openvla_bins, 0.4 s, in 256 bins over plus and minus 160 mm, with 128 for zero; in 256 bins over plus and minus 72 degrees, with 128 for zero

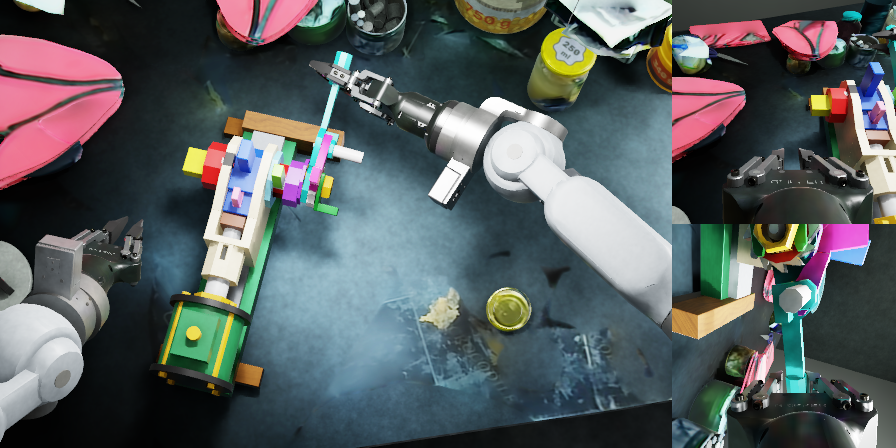R -20 -198 1246, -84 -43 32, -27 -17 -95, 27. L -250 -2 1181, 15 -44 89, 98 20 -7, 18. Camera 1278, 0 -31 -95

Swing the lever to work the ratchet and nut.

125 154 185 76 116 132 64 128 128 128 128 128 128 43
